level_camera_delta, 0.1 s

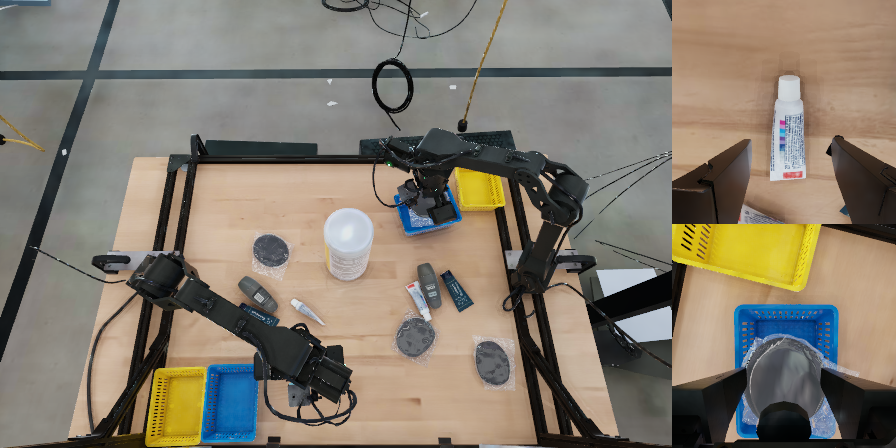R 244 913 473, 24 97 7, 25 1 -97, 66. L -79 935 78, 0 100 1, -100 0 -8, 42. Camera 1011, 0 91 41, 100 0 0

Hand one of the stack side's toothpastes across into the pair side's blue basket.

R499500498500499500459 L501500499500500500499
